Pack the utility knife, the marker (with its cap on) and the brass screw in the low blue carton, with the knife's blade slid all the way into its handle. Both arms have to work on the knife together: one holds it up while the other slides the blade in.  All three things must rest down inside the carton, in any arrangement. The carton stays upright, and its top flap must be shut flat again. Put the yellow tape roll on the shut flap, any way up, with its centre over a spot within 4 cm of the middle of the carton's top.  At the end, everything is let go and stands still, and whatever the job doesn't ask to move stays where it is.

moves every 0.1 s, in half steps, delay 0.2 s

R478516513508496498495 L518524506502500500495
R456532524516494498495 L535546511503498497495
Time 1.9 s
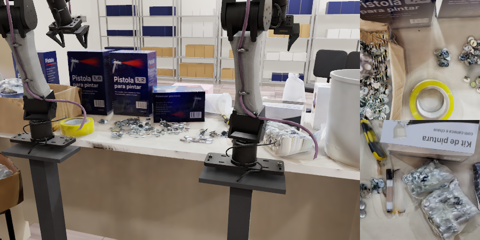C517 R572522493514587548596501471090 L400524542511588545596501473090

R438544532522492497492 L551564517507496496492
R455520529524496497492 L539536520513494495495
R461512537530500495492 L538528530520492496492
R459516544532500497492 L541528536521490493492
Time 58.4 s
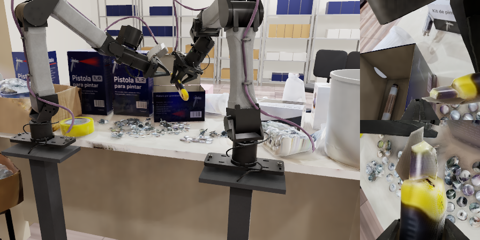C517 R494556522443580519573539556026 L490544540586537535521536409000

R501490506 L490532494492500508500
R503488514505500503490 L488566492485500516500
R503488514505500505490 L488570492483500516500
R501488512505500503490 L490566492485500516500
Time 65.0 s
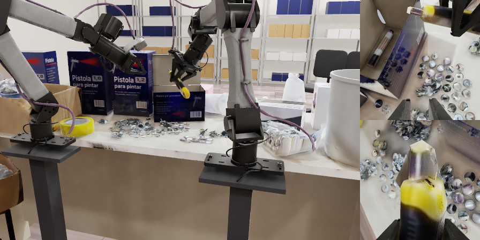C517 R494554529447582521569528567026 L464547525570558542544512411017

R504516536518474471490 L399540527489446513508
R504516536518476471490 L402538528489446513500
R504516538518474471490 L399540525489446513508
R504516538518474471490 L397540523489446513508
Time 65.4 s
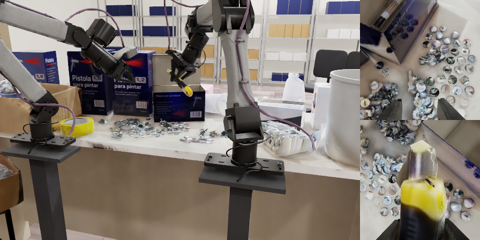C517 R494555536454585525563512577026 L452555522558567546559504419026

R504516538518476471490 L400538522489448513500
R505516540518476471490 L398540519489448515508
R505516540520474471490 L397542517487448515508
R505514540518476471490 L399542515489450517500
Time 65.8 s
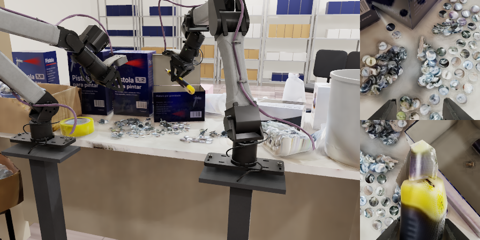C517 R494555542460587528555499583026 L442561520549573548570500428036

R505514540518476471490 L398542513489448517508
R505514542520476471490 L397542509487450517508
R505516540518476471490 L400540510489450517500
R505516542518476471490 L397540509487452517508
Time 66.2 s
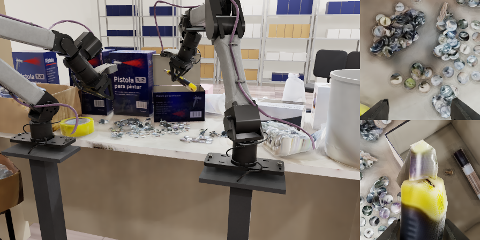C517 R495556549467588533543483589026 L430570517537581546582496443047

R504516546520476469490 L396542503488452519508
R503514542518476471490 L400540502488456519500
R502516547522474468490 L426524506493466516500
R504516554525470466490 L449510511499476513500
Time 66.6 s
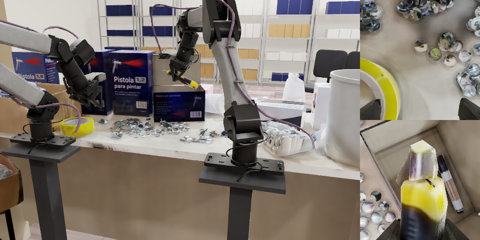C517 R495556555472588538532472590026 L419576515526586544590495457055

R504516563528468461490 L465498518505484511500
R503514569530466460490 L469496519507484511500
R503520567532466460490 L469496519507484511500
R504526563530466462490 L469494519507484511500
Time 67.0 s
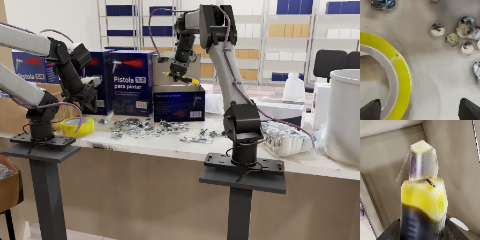C517 R495558563478587544514458590026 L417578514523588542592495460055

R504550554520476471490 L471494519506486509500
R501574551510486479490 L479494515506490509500
R501578543503494485490 L486494511505494505500
R504584536500498490490 L495494507
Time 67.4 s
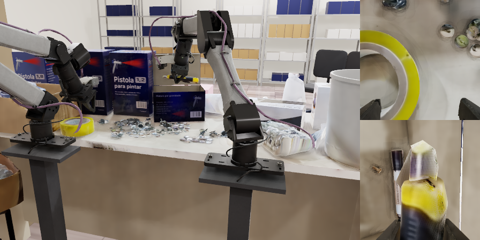C517 R495565570483586548495450587026 L414578515518588545594499466055

R505582532498498492490 L499494506
R507568529 L501494504
R504570528501500496490 L503494503
R506566525499500496490 L503494503
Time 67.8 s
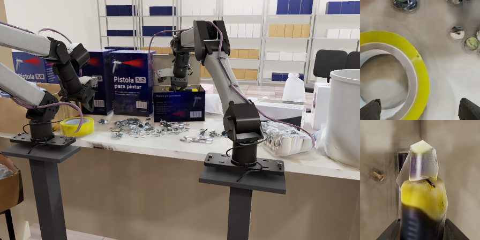C517 R495577573484588545493453588026 L413578516516588546594500467055

R507562521 L503494503
R506558519 L505494503
R506546517500500498490 L504496501
R503532514 L504498501
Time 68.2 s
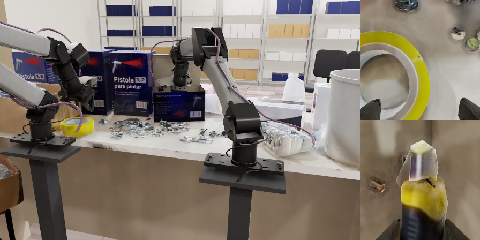C517 R495585575485589544493455589026 L413577516516587546594500467055

R505532511
R505530511
R503528514
R505534511499500496490
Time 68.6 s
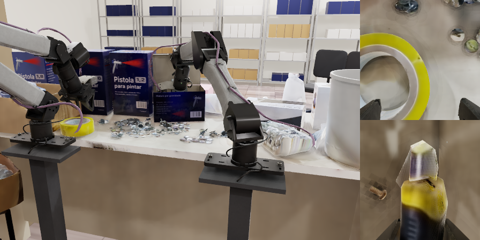C517 R495588575485589543493455589026 L413577516516587546594500467055

R505536511
R506534509
R507528505
R507520505
